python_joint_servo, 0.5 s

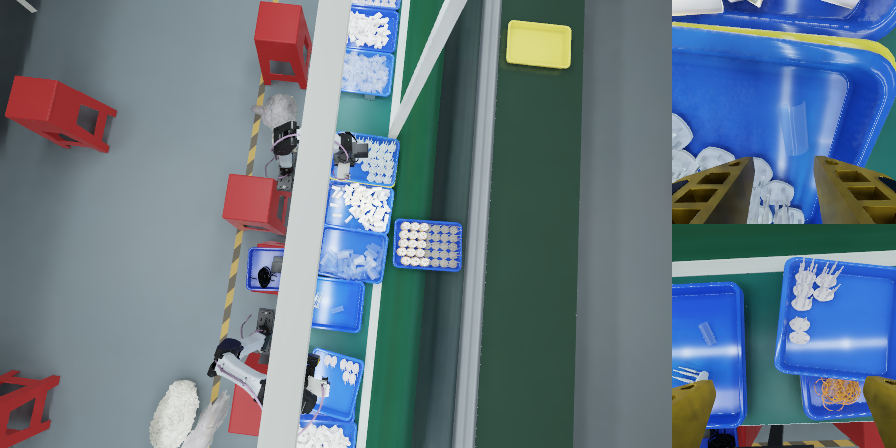R joints -12 77 98 -83 -6 -10, 277 -447 305, 49 -1 -87, -2 -100 0, 94. L joints 8 95 69 -63 0 94, 289 445 84, 1 0 -100, -100 -8 -1, 38. Camera 303 -4 1453, -1 11 -99, 99 12 0
right.servo_j([-0.215, 1.344, 1.715, -1.443, -0.096, -0.176])
right.gripper.move(0.094)
left.servo_j([0.147, 1.664, 1.208, -1.108, -0.007, 1.638])
left.gripper.move(0.038)

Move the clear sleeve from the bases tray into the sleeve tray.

left.servo_j([0.142, 1.689, 1.140, -1.045, 0.001, 1.622])
